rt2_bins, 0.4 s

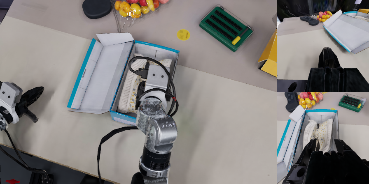R 407 54 117, 72 18 -67, 21 -98 -4, 52. L 287 355 68, 91 -24 -34, -25 -97 1, 0. Camera 84 -36 883, 35 15 -93, 40 -92 0

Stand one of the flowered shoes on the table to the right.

0 128 127 128 128 128 127 98 128 128 128 128 128 128 255
